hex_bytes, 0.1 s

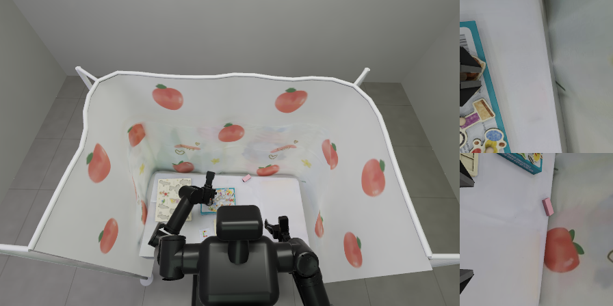R 266 1353 365, -13 59 80, 99 1 15, 86. L -97 1425 564, 10 88 46, 98 0 -21, 10. Camera 1499, 1 86 51, 100 -1 0

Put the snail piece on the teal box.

80080080080080080031B7F57FE81E800800800F6B
